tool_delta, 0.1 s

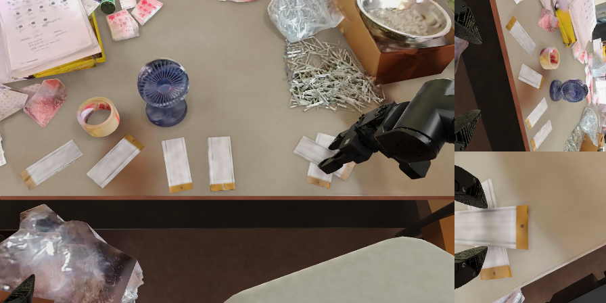R 255 804 392, -28 94 18, -55 0 -84, 57. L -387 652 102, 25 58 77, 95 0 -31, 92. Camera 815, 0 89 45, 100 0 0

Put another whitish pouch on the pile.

R496500490500500500484
